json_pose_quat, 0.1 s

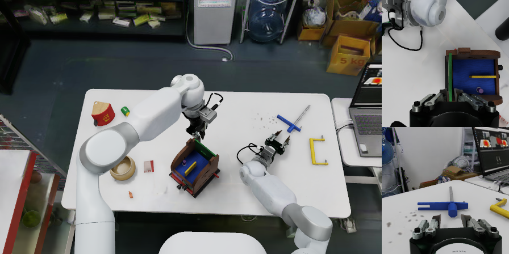R 703 -395 24, 75 -59 -31, -61 -79 0, 40. L 581 -14 208, -11 -13 -99, -76 65 0, 15. Camera 48 -13 1338, 46 3 -89, 3 -100 -2
{"right": {"position": [0.703, -0.395, 0.024], "rotation": [0.192, 0.765, -0.262, 0.556], "gripper": 0.040}, "left": {"position": [0.581, -0.014, 0.208], "rotation": [0.076, 0.416, -0.905, 0.036], "gripper": 0.015}}

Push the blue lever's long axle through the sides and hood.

{"right": {"position": [0.715, -0.411, 0.019], "rotation": [0.199, 0.763, -0.264, 0.556], "gripper": 0.039}, "left": {"position": [0.580, -0.014, 0.208], "rotation": [0.077, 0.416, -0.906, 0.035], "gripper": 0.014}}
